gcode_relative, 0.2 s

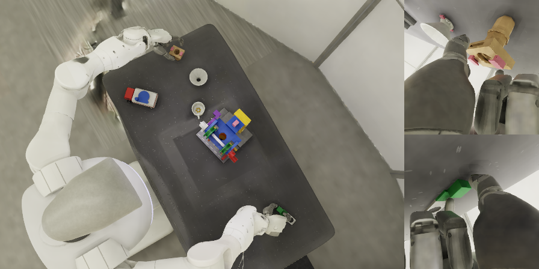R 615 -377 14, 42 11 -90, -29 96 -2, 38, tips -51 -74 197, -47 -119 196, -23 -77 97, -4 -81 91, 15 -88 82. L 568 497 72, 27 -42 -87, 84 54 0, 67, tips -53 60 200, -51 139 199, -21 75 100, -1 76 94, 18 83 84. Camera 385 -87 1322, 8 14 -99, 87 -50 0

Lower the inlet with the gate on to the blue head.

T1 G91 G1 X1.4 Y0.6 Z-1.2 A-0.1 B0.0 C0.1 S40.0
T2 G91 G1 X0.8 Y-0.7 Z-2.7 A-0.5 B0.1 C-0.5 S59.5
T2 M100 (thumb) 1.5 3.5 -0.1
T2 M100 (index) 0.8 -2.0 0.0
